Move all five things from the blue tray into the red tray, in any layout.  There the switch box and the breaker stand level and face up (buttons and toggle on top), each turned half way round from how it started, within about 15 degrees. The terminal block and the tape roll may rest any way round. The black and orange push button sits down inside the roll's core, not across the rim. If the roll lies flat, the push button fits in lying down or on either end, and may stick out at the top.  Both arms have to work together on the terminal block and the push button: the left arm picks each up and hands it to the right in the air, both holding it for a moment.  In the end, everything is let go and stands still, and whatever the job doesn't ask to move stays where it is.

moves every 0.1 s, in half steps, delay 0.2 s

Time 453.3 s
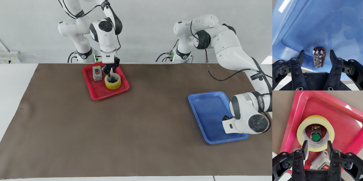C555 R463692423499600500434499425045e403583516 L647720348529588537422499562063e610632437

R557430449497476472500 L500498506
R575464430495468464507 L500498506
R590484414491464460507 L500496506
R600498402489462460511 L500496506
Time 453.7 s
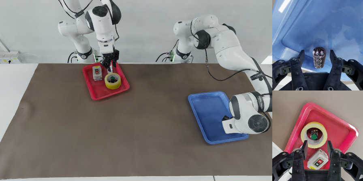C555 R468677416510599495443502418045e401583518 L647721348529588537422499562063e610632437

R604502398487462460505 L500496506
R602500398485464462508 L500494504500502500460
R600494400483466462500 L500494504500502500460
R590492410485472466507 L500496502500502498460
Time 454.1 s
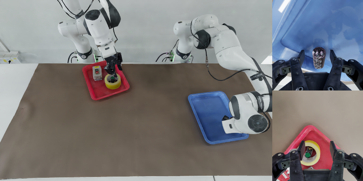C555 R480676401530595491462504408056e403583508 L647721348529588537422499562062e610632437

R582490420485476470500 L500498502500502498460
R559494443490486478506 L500500500500502498470
R543496465494492486500 L500500500500500498470
R528498483496498492500 L502500500500500498470
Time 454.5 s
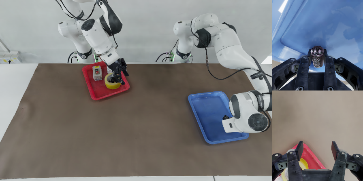C555 R490675389545589489476500403063e405583498 L647720349528589537422499562030e610630438

R522496492498500494500
R518496496498500494500
R514498498500502494500
R512500496500502494500
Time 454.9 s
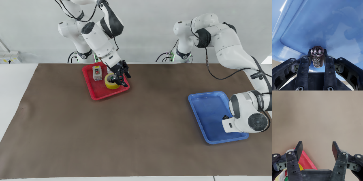C555 R492674387546588489478499403066e406584495 L647720349528589537422499562030e610630438

R512500498500502494500
R510502498
R506504498
R504504498
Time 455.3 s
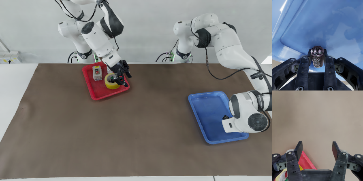C555 R494674387548587489477500403066e406584495 L647720349529588537422499562030e610630438

hold
hold
hold
hold
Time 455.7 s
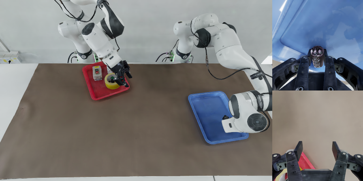C555 R494675387549587489477500403066e407584494 L647720349529588537422500562030e610630438

hold
L496488502
L490476506498498500490
L466456513494488500490
L442440521492480502490
L399432534486464504490
L361432545482450508490
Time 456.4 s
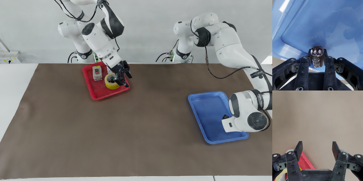C555 R494674387549587489477500403066e407584494 L645717349529589536419503559030e608626440

L327442557480436510490
L309454560478428510490
L305462562480424510490
L307468562482422512490
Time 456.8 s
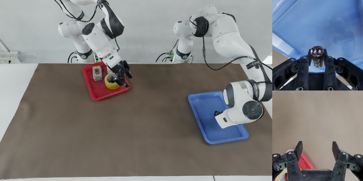C555 R494674387549587488477500403066e407584494 L623708353519593533406507533030e604615447

L313466562484422512490
L319464560486422514490
L321462558490422514490
L321460556492422516490
